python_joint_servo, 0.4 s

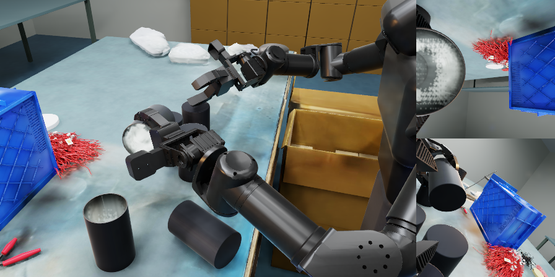R joints -53 -43 49 -101 -119 19 -17, 606 -22 221, 66 73 -19, 34 -52 -79, 94. L joints -41 47 -30 -98 149 5 33, 657 184 208, 81 -53 -27, 23 -13 96, 87. Camera 294 863 663, 23 -82 -53, -96 -27 -1
right.servo_j([-0.924, -0.743, 0.856, -1.767, -2.070, 0.323, -0.293])
right.gripper.move(0.094)
left.servo_j([-0.711, 0.817, -0.527, -1.717, 2.602, 0.091, 0.575])
left.gripper.move(0.087)

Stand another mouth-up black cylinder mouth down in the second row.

right.servo_j([-0.898, -0.670, 0.816, -1.746, -2.259, 0.270, -0.380])
left.servo_j([-0.676, 0.774, -0.498, -1.760, 2.632, 0.030, 0.540])
left.gripper.move(0.076)
